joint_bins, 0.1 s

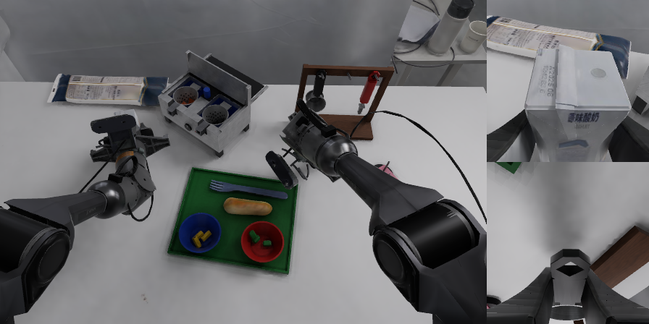R joints 40 128 -96 -34 52 -76, 490 -178 59, 42 -28 -86, 82 51 24, 20. L joints -19 122 -67 -57 -39 34, 536 235 70, 89 26 -38, 27 -96 -1, 46. Camera 39 -18 722, 54 0 -84, 0 -100 0

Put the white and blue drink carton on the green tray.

124 124 132 130 121 153 0 114 122 139 124 123 125 88
